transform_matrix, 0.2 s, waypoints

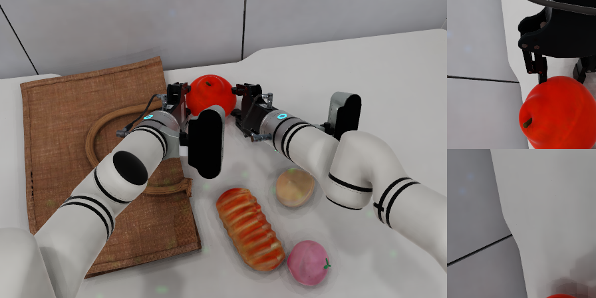R 571 -31 42, 75 30 -59, -64 13 -75, 35. L 582 60 55, 72 -30 -63, -63 11 -77, 35. Camera 116 71 782, 44 -8 -89, -17 -99 0
right matrix: 0.148 -0.645 0.750 0.571 -0.947 0.128 0.296 -0.031 -0.286 -0.754 -0.591 0.042; gripper: 0.035
left matrix: -0.299 -0.630 0.717 0.582 -0.948 0.108 -0.301 0.060 0.113 -0.769 -0.629 0.055; gripper: 0.035

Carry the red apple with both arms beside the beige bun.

right matrix: 0.175 -0.639 0.749 0.565 -0.940 0.116 0.320 -0.026 -0.291 -0.760 -0.581 0.096; gripper: 0.034
left matrix: -0.420 -0.635 0.648 0.574 -0.888 0.141 -0.437 0.043 0.186 -0.759 -0.624 0.104; gripper: 0.034
